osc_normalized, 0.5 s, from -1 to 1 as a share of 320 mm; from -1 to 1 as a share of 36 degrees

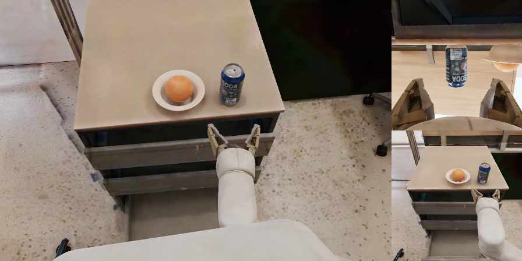R 566 -169 59, 98 -16 -14, 16 99 0, 104. Camera 135 -2 760, 53 -8 -84, -15 -99 0

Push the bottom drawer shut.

[-0.036, 0.005, 0.001, 0.011, 0.041, -0.002, -0.20]
